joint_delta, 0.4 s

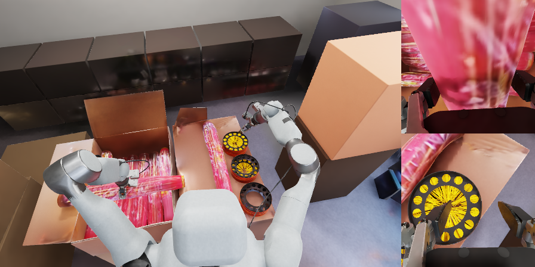R joints 40 59 -89 39 69 -36 -54, 756 -251 869, 35 34 -88, 71 -70 2, 74. L joints 98 61 -18 -107 -60 14 24, 411 470 767, 13 29 -95, -98 -14 -17, 83. Camera -117 3 1839, 66 1 -75, -2 -100 -3

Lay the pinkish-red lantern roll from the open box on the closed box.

R500500500500500500500499 L463528497476579432513459
